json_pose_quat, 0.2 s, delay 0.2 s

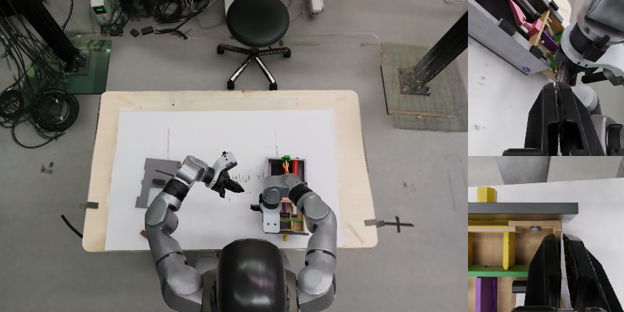R 173 -81 54, -53 2 -85, 5 100 -1, 5. L 273 5 150, -25 -82 -51, -69 -21 69, 0. Camera 65 38 1115, 31 -1 -95, -1 -100 1
{"right": {"position": [0.173, -0.081, 0.054], "rotation": [0.276, -0.026, -0.961, -0.004], "gripper": 0.005}, "left": {"position": [0.273, 0.005, 0.150], "rotation": [0.489, 0.774, -0.394, 0.085], "gripper": 0.000}}

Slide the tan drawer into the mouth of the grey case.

{"right": {"position": [0.180, -0.081, 0.054], "rotation": [0.277, -0.025, -0.960, -0.005], "gripper": 0.000}}
